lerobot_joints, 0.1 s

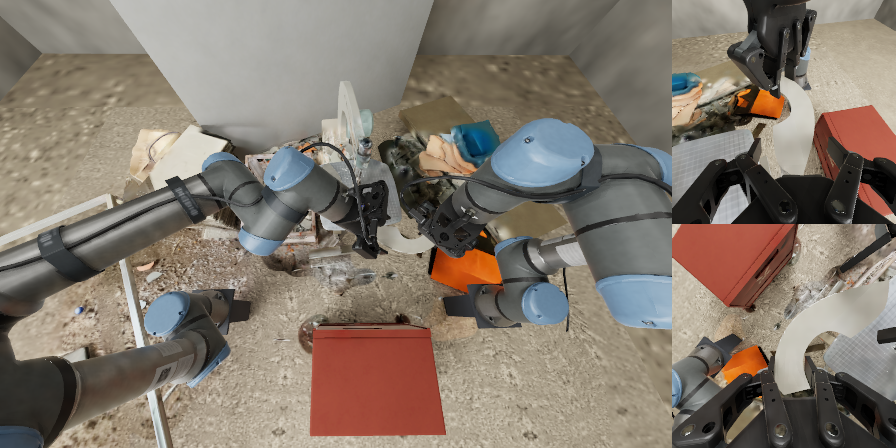R joints -4 -77 -95 -98 90 -48, 159 -168 669, 0 -1 -100, 73 68 -1, 42. L joints -138 -88 -105 -46 55 42, 166 -57 668, -14 -70 -70, -98 19 0, 87. Camera -4 80 1154, 39 -2 -92, -2 -100 1
{"right_j1.pos": -4.0, "right_j2.pos": -77.0, "right_j3.pos": -95.0, "right_j4.pos": -98.3, "right_j5.pos": 90.4, "right_j6.pos": -47.6, "right_grip.pos": 48, "left_j1.pos": -138.1, "left_j2.pos": -87.7, "left_j3.pos": -105.5, "left_j4.pos": -45.6, "left_j5.pos": 55.4, "left_j6.pos": 42.3, "left_grip.pos": 100}

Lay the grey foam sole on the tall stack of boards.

{"right_j1.pos": -4.0, "right_j2.pos": -77.0, "right_j3.pos": -95.0, "right_j4.pos": -98.3, "right_j5.pos": 90.4, "right_j6.pos": -47.6, "right_grip.pos": 2, "left_j1.pos": -138.4, "left_j2.pos": -87.7, "left_j3.pos": -105.2, "left_j4.pos": -46.2, "left_j5.pos": 55.8, "left_j6.pos": 42.2, "left_grip.pos": 54}
